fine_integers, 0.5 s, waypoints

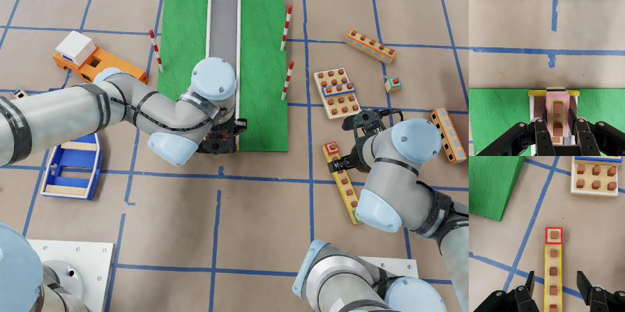R 342 -321 71, 24 8 -97, 32 -95 0, 62. L 395 5 89, 14 1 -99, -4 100 0, 31. Camera -4 -44 900, 39 1 -92, 5 -100 1
34166,-32073,7074,-30339,-5044,-3975,6155,39497,453,8869,-562,30029,61,3144

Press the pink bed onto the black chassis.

34154,-32053,7052,-30341,-5044,-3981,6210,39510,463,8266,-561,30055,74,0
